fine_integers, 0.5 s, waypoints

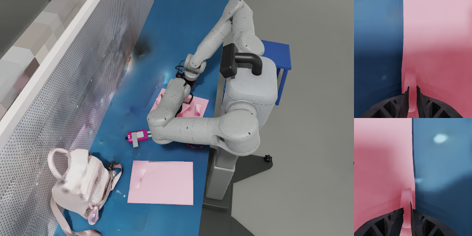R 263 -332 15, 18 -3 -98, -15 -99 1, 9. L 295 -139 14, 11 -2 -99, -14 -99 0, 9. Camera 119 661 1174, 11 -57 -82, -98 -19 0
26296,-33192,1513,30984,-2281,2884,892,29527,-13928,1412,31171,-2242,1692,870

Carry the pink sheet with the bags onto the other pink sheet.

26564,-32153,7626,31035,-2261,3073,0,29725,-13011,7572,31171,-2256,1700,0
